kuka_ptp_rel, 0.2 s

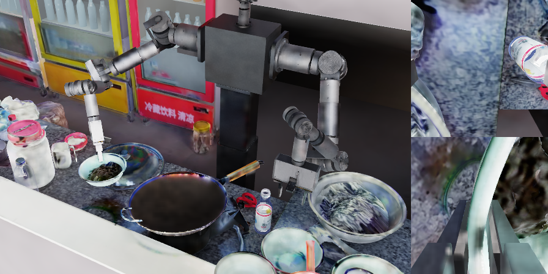R joints 147 -47 -122 -82 71 89 -115, 559 -369 220, 36 37 -86, 58 63 51, 8. L joints -124 -76 113 -114 -36 135 -41, 459 417 257, 2 -2 -100, 1 -100 2, 80. Camera 1718 737 1381, -73 -39 -56, -47 88 0

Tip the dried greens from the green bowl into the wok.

R: PTP_REL {A1 5.26, A2 -4.58, A3 -1.97, A4 -0.28, A5 -2.61, A6 3.53, A7 2.02}
R: GRIP(0.0)
